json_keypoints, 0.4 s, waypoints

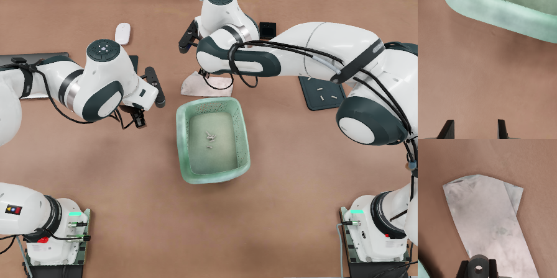R 502 21 124, 1 11 -99, 90 -43 -4, 22. L 301 241 172, 0 0 -100, -93 -36 1, 42. Camera -94 18 1035, 35 0 -94, -1 -100 -1
{"right": {"points": [500.9, 7.8, 243.4, 483.4, 29.4, 124.8, 520.9, 11.6, 123.3]}, "left": {"points": [301.1, 241.4, 291.6, 271.6, 229.8, 171.7, 329.6, 251.9, 171.4]}}

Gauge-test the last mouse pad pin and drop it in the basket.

{"right": {"points": [506.4, 2.2, 172.1, 505.4, 14.9, 52.4, 518.2, -0.4, 52.3]}, "left": {"points": [300.9, 240.7, 293.4, 272.1, 229.2, 173.4, 329.7, 251.2, 173.3]}}
